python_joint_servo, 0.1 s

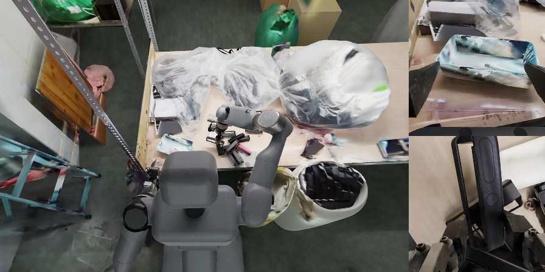R joints 49 67 -110 81 78 -40 -35, 520 -119 80, -3 8 -100, 95 -31 -5, 40. L joints 113 -69 -34 -133 -16 3 -1, 362 219 135, 95 -16 -27, -16 -99 1, 88. Camera -177 -49 1339, 51 2 -86, 0 -100 -2
right.servo_j([0.853, 1.176, -1.918, 1.406, 1.362, -0.707, -0.618])
right.gripper.move(0.040)
left.servo_j([1.968, -1.201, -0.595, -2.321, -0.272, 0.053, -0.018])
left.gripper.move(0.088)

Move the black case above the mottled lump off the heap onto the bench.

right.servo_j([0.936, 1.269, -2.027, 1.494, 1.714, -0.725, -0.377])
right.gripper.move(0.000)
